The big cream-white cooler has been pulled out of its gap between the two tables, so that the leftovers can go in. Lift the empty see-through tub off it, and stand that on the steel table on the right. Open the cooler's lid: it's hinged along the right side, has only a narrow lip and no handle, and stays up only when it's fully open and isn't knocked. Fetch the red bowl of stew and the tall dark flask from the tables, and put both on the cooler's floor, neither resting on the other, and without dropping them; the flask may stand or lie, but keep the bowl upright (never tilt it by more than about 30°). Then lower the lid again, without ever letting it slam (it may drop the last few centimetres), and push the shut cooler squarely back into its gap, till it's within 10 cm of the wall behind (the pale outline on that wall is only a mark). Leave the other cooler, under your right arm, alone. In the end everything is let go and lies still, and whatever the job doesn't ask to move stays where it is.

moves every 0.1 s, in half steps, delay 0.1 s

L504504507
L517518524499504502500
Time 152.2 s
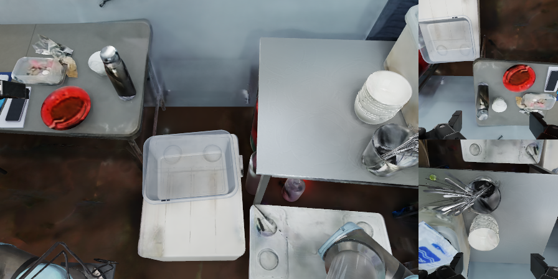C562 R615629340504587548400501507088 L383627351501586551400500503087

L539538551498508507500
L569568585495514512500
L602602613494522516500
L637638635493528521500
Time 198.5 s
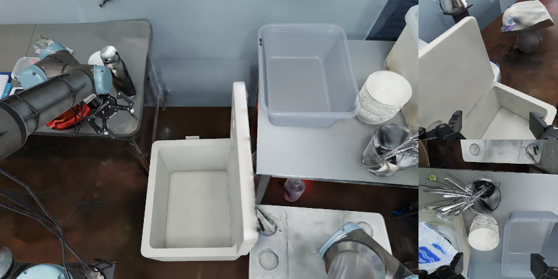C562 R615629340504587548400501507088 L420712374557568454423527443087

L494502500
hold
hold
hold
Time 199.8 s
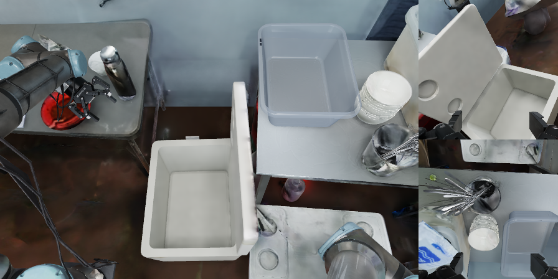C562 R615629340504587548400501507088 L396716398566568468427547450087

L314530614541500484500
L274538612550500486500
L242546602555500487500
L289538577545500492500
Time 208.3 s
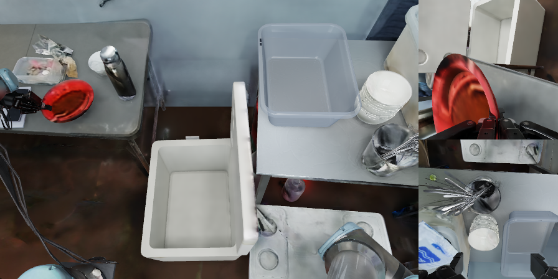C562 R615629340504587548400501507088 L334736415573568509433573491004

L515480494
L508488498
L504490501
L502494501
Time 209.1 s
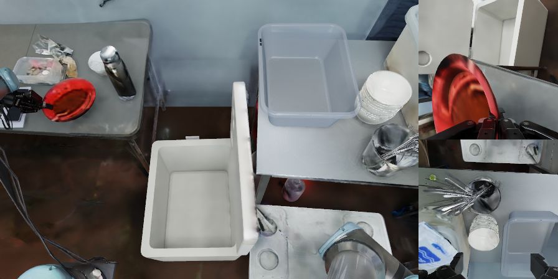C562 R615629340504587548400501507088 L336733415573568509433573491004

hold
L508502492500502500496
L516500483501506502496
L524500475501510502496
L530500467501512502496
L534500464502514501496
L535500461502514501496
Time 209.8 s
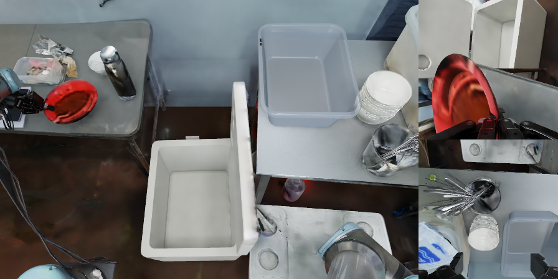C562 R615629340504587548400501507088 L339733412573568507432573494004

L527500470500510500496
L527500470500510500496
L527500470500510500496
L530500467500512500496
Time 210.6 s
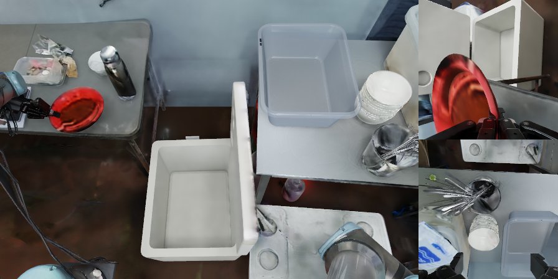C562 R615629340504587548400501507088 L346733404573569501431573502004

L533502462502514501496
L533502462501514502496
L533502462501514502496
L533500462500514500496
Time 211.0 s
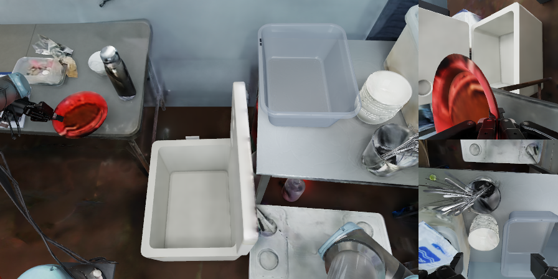C562 R615629340504587548400501507088 L350733400572569497431572507004

L535500461502514499496
L535500461502514499496
L535500461502514501496
L535500461502514501496
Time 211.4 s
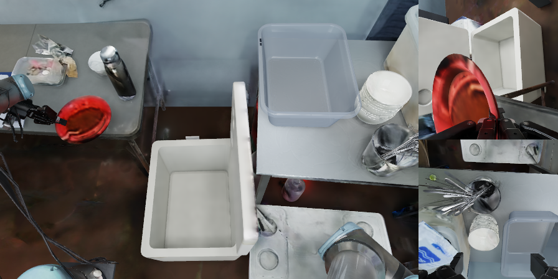C562 R615629340504587548400501507088 L354733395572569493432572511004

L533500462502512501496
L536502463501512502496
L536502463501514502496
L536502463501514502496
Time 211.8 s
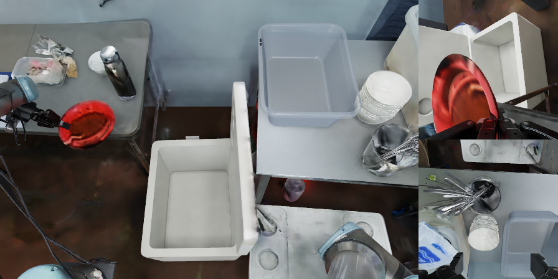C562 R615629340504587548400501507088 L358733391571570490432572515004

L536504463502514499496
L535504461502514499496
L535504461502514499496
L535504461502514501496
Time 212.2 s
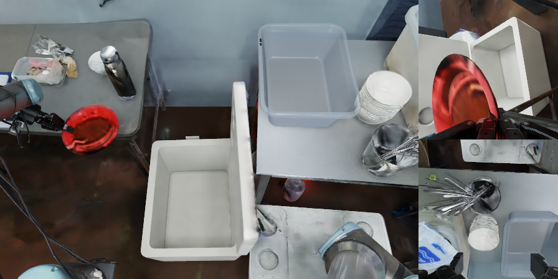C562 R615629340504587548400501507088 L362733387570570487433572519004

L534504464502514501496
L536504465502514501496
L536506465501516502496
L536508465501516502496
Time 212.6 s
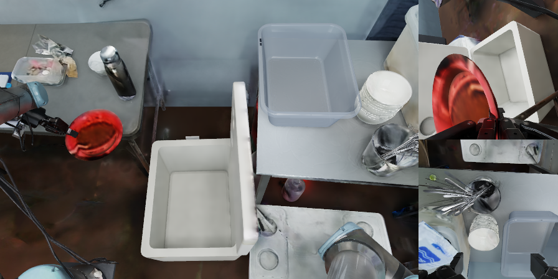C562 R615629340504587548400501507088 L366733383569570483434571524004

L536508465501516502496
L536510465502516501496
L538510465502516501496
L538510465502516499496
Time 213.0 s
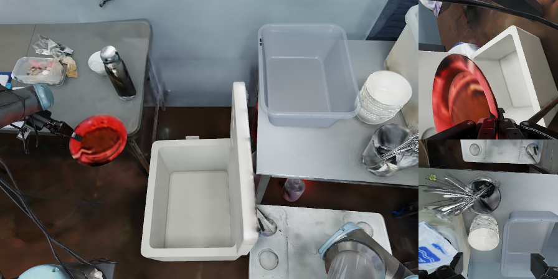C562 R615629340504587548400501507088 L371734379568571479435570529004

L536508465502514499496
L537510467502514499496
L537512467502514501496
L537514467502516501496
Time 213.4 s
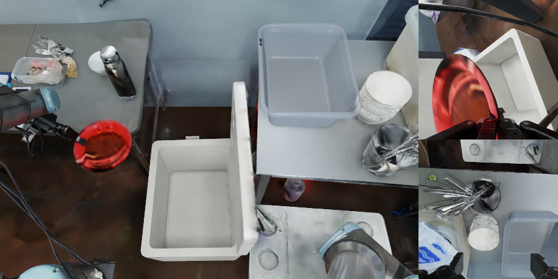C562 R615629340504587548400501507088 L375735375566571476437570533004

L537514467502516501496
L537516467501516502496
L537516469501516502496
L537516469501516502496
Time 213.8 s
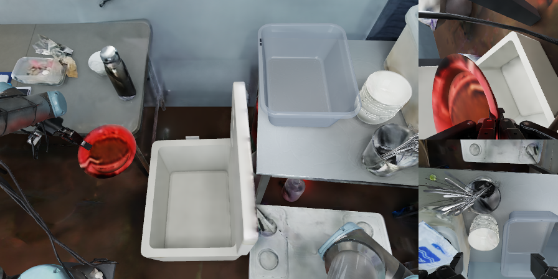C562 R615629340504587548400501507088 L380737371564571472439570538004

L537514469502516501496
L537516469502516501496
L538518471502516501496
L538518471502516501496
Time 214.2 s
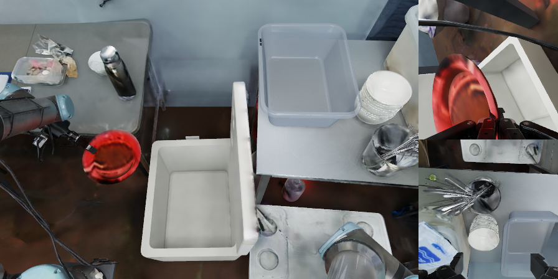C562 R615629340504587548400501507088 L384739368562572469441569542004

L538520471502516501496
L536520471502516499496
L536522471502516499496
L536522471502516499496
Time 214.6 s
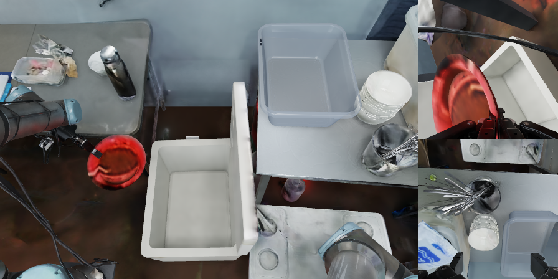C562 R615629340504587548400501507088 L389741365560573466444568547004

L536522473501516502496
L536522473501516502496
L537524475501516502496
L537526475501516502496
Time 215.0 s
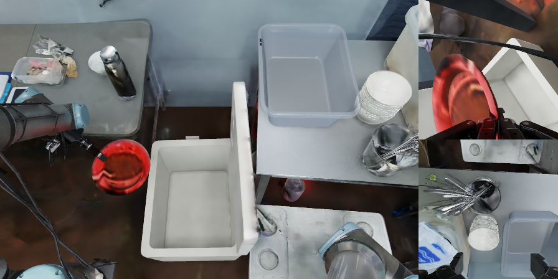C562 R615629340504587548400501507088 L393743362557573462447568551004

L537528475502516501496
L537528475502516501496
L537528475502516501496
L537528475501516502496
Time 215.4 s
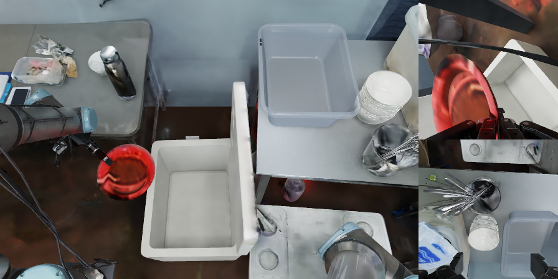C562 R615629340504587548400501507088 L397746360554574460450567555004

L535528476500516500496
L535530476500516500496
L535530478500516500496
L535532478502516501496
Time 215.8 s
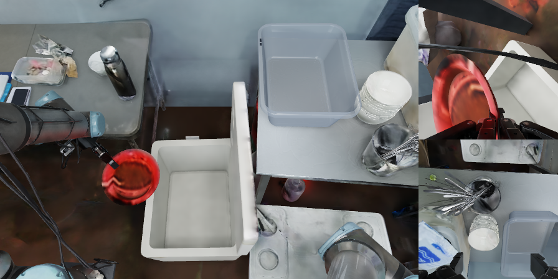C562 R615629340504587548400501507088 L402749357551574457453566558004

L535532478502516501496
L535532478502516501496
L536532480501516502496
L536534480501516502496
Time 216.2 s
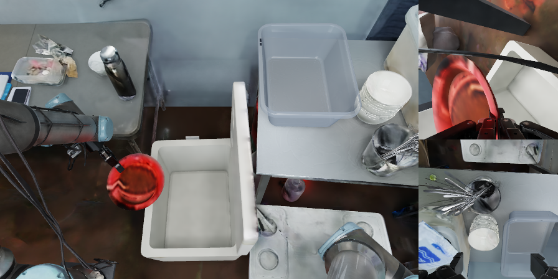C562 R615629340504587548400501507088 L406753355548575454457565562004

L534532480501516502496
L532534481501516502496
L532534481501516502496
L533534483502516501496
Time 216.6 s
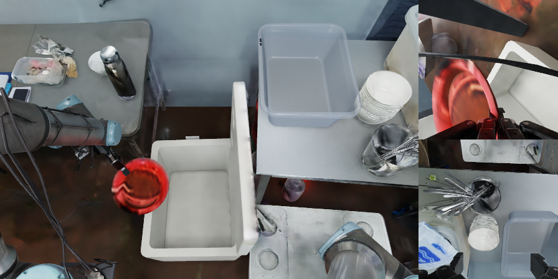C562 R615629340504587548400501507088 L410756354544576452460565565004

L533534483502516499496
L535534482502516499496
L535536482500516500496
L535536482501516502496
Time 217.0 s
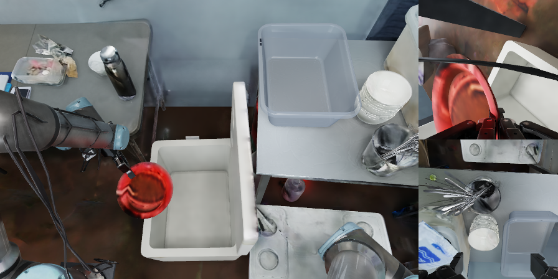C562 R615629340504587548400501507088 L415760352541576450465564568004

L533534483501516502496
L533534483501516502496
L533534483501516502496
L533536483502516501496
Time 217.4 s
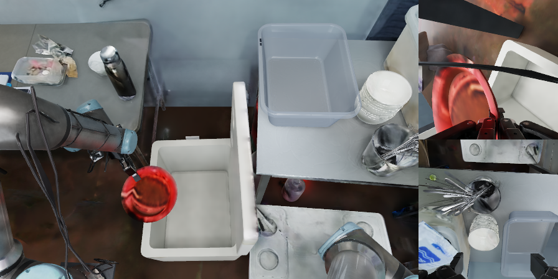C562 R615629340504587548400501507088 L419764350538577448469564571004

L533536483502516501496
L533536483502516501496
L533536483501516502496
L533536483501516502496
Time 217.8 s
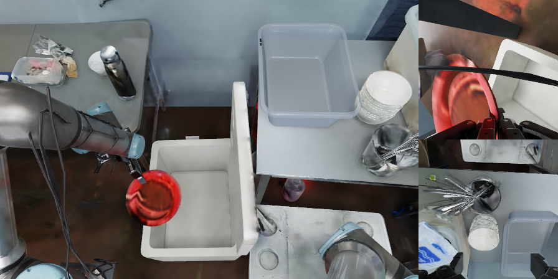C562 R615629340504587548400501507088 L423768349534577446473563573004

L531534483501516502496
L531534485502516501496
L531534485502516501496
L533534485502516501496
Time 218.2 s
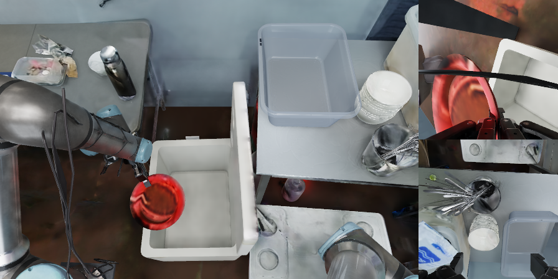C562 R615629340504587548400501507088 L427772347530578445478562575004

L533534485502516499496
L533534485500516500496
L533534485500516500496
L533534485501516502496
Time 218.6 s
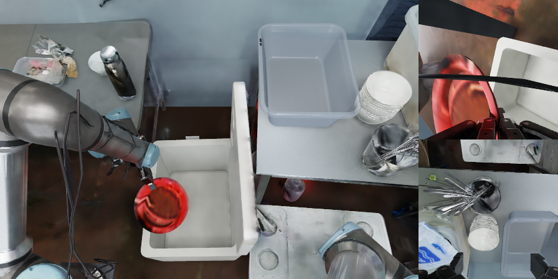C562 R615629340504587548400501507088 L431775345526578443483561577004

L534534487502514501496
L524526489502512501496
L522526490502510501496
L520524490501510502496
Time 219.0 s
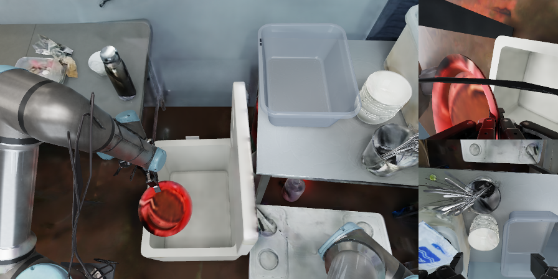C562 R615629340504587548400501507088 L435779344523579443487561578004

L520524490501510502496
L520522490501510502496
L520522490500510500496
L518520491500510500496
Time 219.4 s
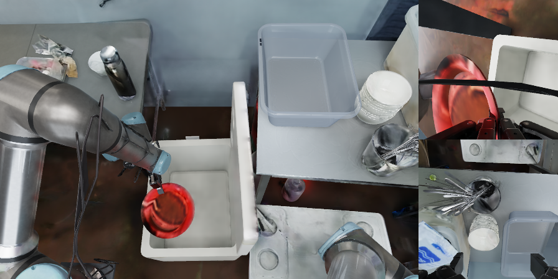C562 R615629340504587548400501507088 L437781343520579442489560579004

L516520491500508500496
L514518492500508500496
L512516492501506502496
L511514493501506502496
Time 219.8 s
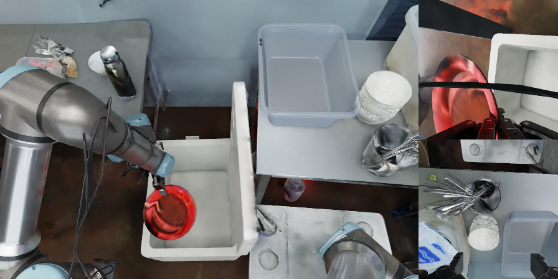C562 R615629340504587548400501507088 L439783342518579442492560579004

L511514493
L509512495500506500496
L509512495
L507510496
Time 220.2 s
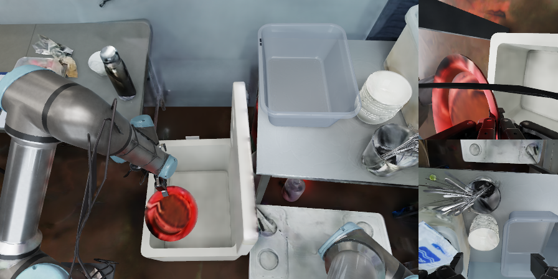C562 R615629340504587548400501507088 L441785342517579442494560580004

L505510496500504500496
L505508496
L505508495
L505508495501504502496
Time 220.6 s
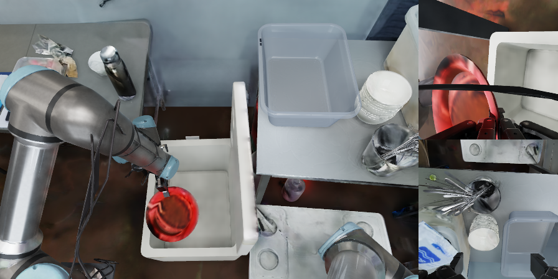C562 R615629340504587548400501507088 L442785341516579441495560580004

L505508495
L505508496
L503508497
L503508497500504500496
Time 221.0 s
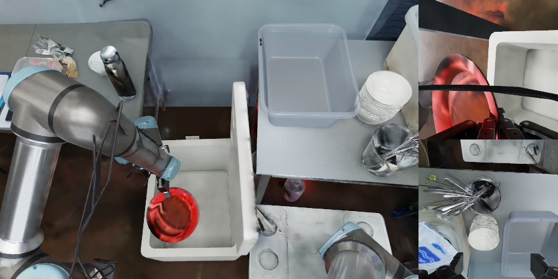C562 R615629340504587548400501507088 L443786341515580441496560580004

L503508497
L503508497
L503508497
L503506497
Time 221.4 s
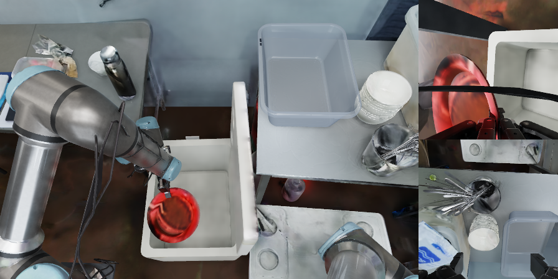C562 R615629340504587548400501507088 L443787341515580441497560580004

L501506498
L501504498
L499504496
hold
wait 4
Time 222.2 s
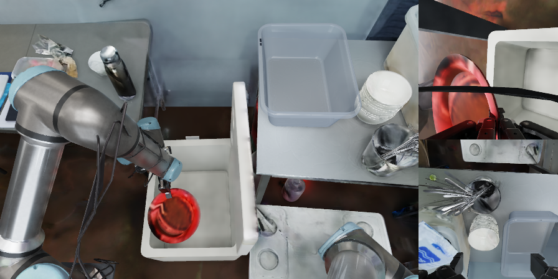C562 R615629340504587548400501507088 L443788341514580441497560580004

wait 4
L504504505
L511518518
L524544533
L538574554
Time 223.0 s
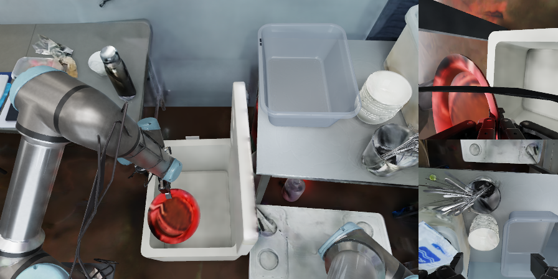C562 R615629340504587548400501507088 L444789341514580441497560580004

L551608571
L562644582
L571676590
L573708590
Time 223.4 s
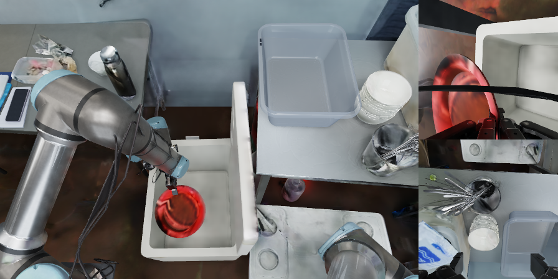C562 R615629340504587548400501507088 L450802350514580441497560580004

L571736586
L554688562
L550704553
L542718540
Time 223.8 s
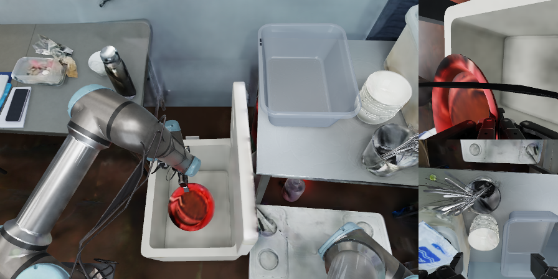C562 R615629340504587548400501507088 L458828359514580441497560580004

L537746529
L528698519
L521710507
L512714492
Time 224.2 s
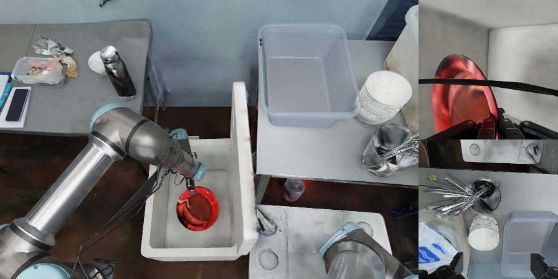C562 R615629340504587548400501507088 L462854363514580441497560580004

L502726479
L495730466
L487720454
L481698447
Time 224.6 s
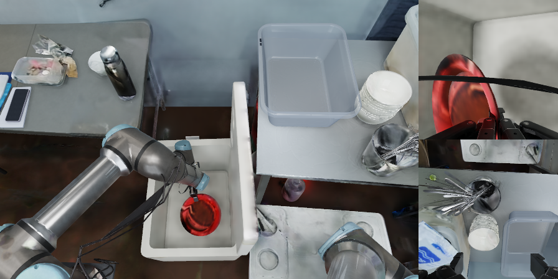C562 R615629340504587548400501507088 L462881361514580441497560580004

L479668448
L478634452
L484596463
L489560476
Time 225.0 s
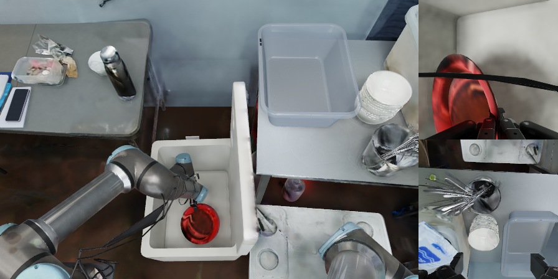C562 R615629340504587548400501507088 L460900355514580441497560580004

L494534485
L498518492
L499508496
hold
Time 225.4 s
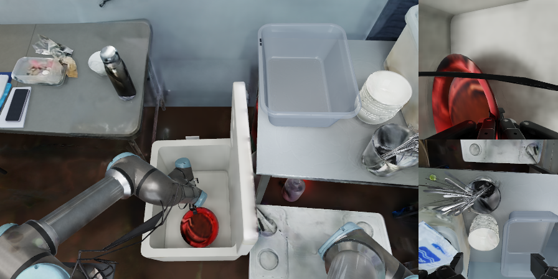C562 R615629340504587548400501507088 L459904353514580441497560580004

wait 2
L502502501
L501504502
L501506502
L500506500
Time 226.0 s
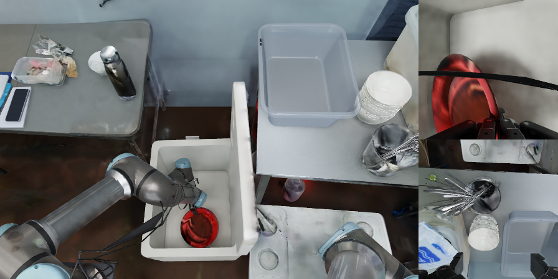C562 R615629340504587548400501507088 L459905353514580441497560580004

L500506500
L500506500
L500506500
L500508500
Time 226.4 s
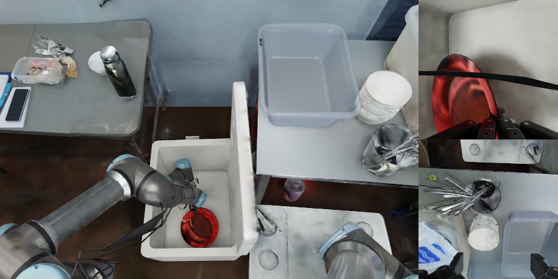C562 R615629340504587548400501507088 L459906353514580441497560580004

L500508500
L500508500
L500508500
L500508500
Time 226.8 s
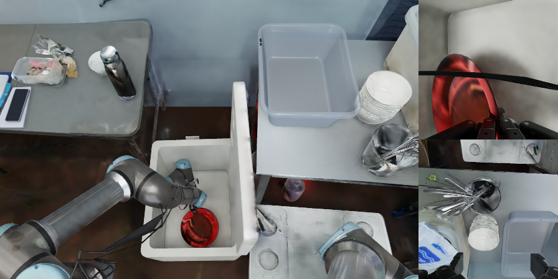C562 R615629340504587548400501507088 L459907353514580441497560580004

L500508500
L500508500
L500506500
L500506500
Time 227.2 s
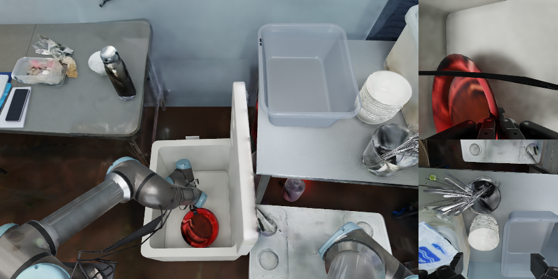C562 R615629340504587548400501507088 L459908353514580441497560580004

L500506500
L500508500
L500508500
L500508500
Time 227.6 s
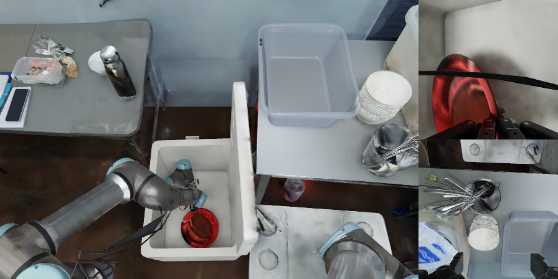C562 R615629340504587548400501507088 L459909353514580441497560580004

L498508501
L498508501
L500500500
L500500500
